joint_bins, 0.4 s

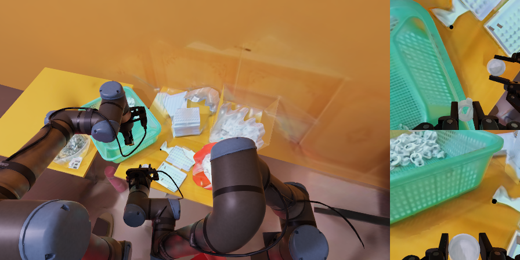R joints -1 -127 -111 -25 33 83, 373 183 41, 85 2 -53, 3 -100 0, 38. L joints -94 -91 -115 -66 91 73, 443 228 159, -3 0 -100, -97 -23 3, 20. Camera -92 -25 1046, 55 -2 -84, -4 -100 0

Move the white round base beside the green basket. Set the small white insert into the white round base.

128 128 128 128 128 128 1 117 134 87 159 127 152 0
